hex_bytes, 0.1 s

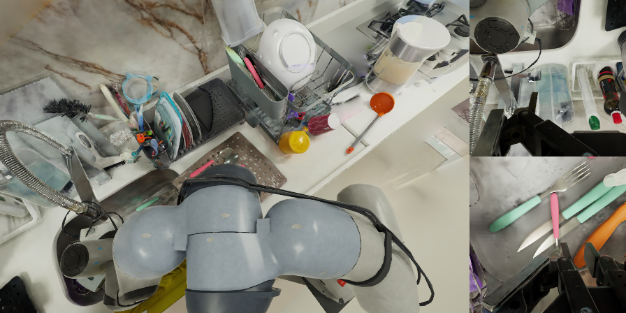R -385 891 42, -7 99 9, 95 4 30, 23. L -450 420 -57, -29 88 38, -83 -3 -56, 87. Camera 1014, 0 90 44, 100 0 0

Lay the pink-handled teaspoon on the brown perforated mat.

8047E78227D77D87F9BE980080080080080080000D
